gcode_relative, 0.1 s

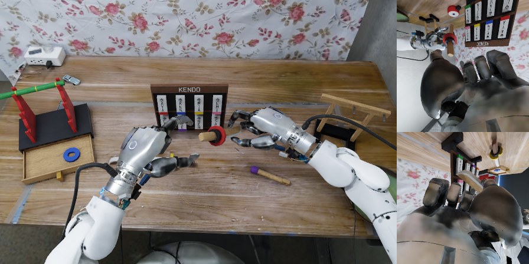R 514 -126 185, 4 89 -45, -85 -20 -48, 24, tips 32 -142 244, 31 -176 244, 29 -143 144, 51 -138 138, 63 -148 117. L 422 -10 282, 44 -72 -54, 85 15 50, 65, tips -53 133 232, -50 210 231, -14 157 133, 6 160 130, 24 168 117. Camera 32 -28 877, 57 0 -82, -1 -100 0

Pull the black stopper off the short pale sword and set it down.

T1 G91 G1 X0.0 Y0.0 Z0.0 A0.0 B0.0 C0.0 S5.2
T2 G91 G1 X3.3 Y-8.9 Z-3.2 A-1.1 B0.7 C0.0 S68.2
